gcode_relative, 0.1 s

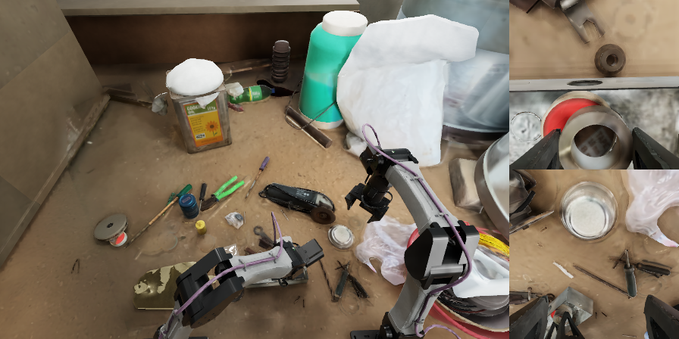R 340 -282 201, -8 8 -99, -71 -70 0, 65. L 222 -33 43, 28 -1 -96, 4 -100 3, 46. Camera -61 72 916, 64 -2 -77, -3 -100 -1

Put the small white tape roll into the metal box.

T1 G91 G1 X0.0 Y0.0 Z0.0 A0.0 B0.0 C0.0 S64.5
T2 G91 G1 X-0.1 Y-0.4 Z0.1 A0.0 B0.0 C0.0 S39.9
